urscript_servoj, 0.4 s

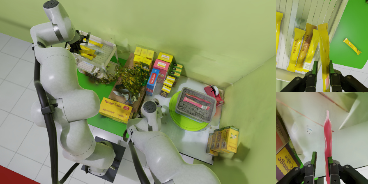R joints -63 -11 110 -152 25 153 43, 308 36 63, -1 0 -100, -29 -96 0, 27. L joints 6 16 30 -93 -7 108 113, 537 594 327, 1 2 -100, -96 -28 -2, 27. Camera 107 26 1134, 33 12 -93, 34 -94 0
servoj([-1.1021, -0.1933, 1.9214, -2.6442, 0.4413, 2.6710, 0.7542]) # right
rq_move(179) # right
servoj([0.1111, 0.2709, 0.5215, -1.6275, -0.1308, 1.8805, 1.9745]) # left
rq_move(180) # left

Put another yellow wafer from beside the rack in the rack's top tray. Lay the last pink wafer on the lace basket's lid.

servoj([-1.0997, -0.2027, 1.9194, -2.6423, 0.4358, 2.6761, 0.7586]) # right
rq_move(180) # right
servoj([0.2595, 0.6332, 0.4091, -1.1130, -0.2424, 1.7042, 2.2681]) # left
rq_move(182) # left
